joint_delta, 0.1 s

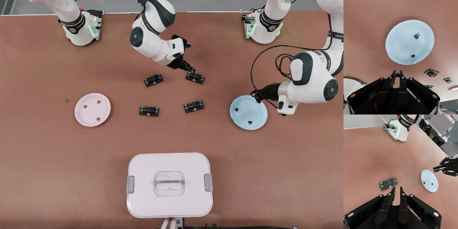R joints 27 27 35 -118 46 165 -126, 314 95 146, -12 60 -79, 68 63 38, 18. L joints -10 13 4 -129 -26 118 -28, 425 395 112, -37 -35 -86, 64 -77 4, 16. Camera 869 28 1034, -35 -3 -94, -1 100 -2

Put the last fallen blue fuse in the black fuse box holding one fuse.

R500500500500500500500499 L490515483517467465469484
